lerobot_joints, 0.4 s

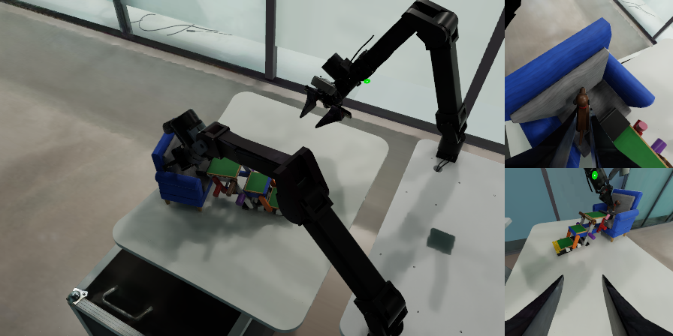R joints -9 112 53 0 -68 -58, 384 -187 127, 31 89 -34, 95 -32 0, 58. L joints -14 143 128 -36 8 10, 609 116 138, 56 -30 -77, -45 -89 1, 18. Camera 58 757 1024, 32 -58 -75, -88 -48 0
{"right_j1.pos": -9.1, "right_j2.pos": 112.2, "right_j3.pos": 52.7, "right_j4.pos": 0.1, "right_j5.pos": -68.0, "right_j6.pos": -58.3, "right_grip.pos": 62, "left_j1.pos": -14.2, "left_j2.pos": 143.1, "left_j3.pos": 128.2, "left_j4.pos": -35.6, "left_j5.pos": 8.2, "left_j6.pos": 9.7, "left_grip.pos": 19}

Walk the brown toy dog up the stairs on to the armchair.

{"right_j1.pos": -9.1, "right_j2.pos": 112.2, "right_j3.pos": 52.7, "right_j4.pos": 0.1, "right_j5.pos": -68.0, "right_j6.pos": -58.3, "right_grip.pos": 62, "left_j1.pos": -14.2, "left_j2.pos": 143.7, "left_j3.pos": 127.0, "left_j4.pos": -34.1, "left_j5.pos": 9.1, "left_j6.pos": 10.0, "left_grip.pos": 0}
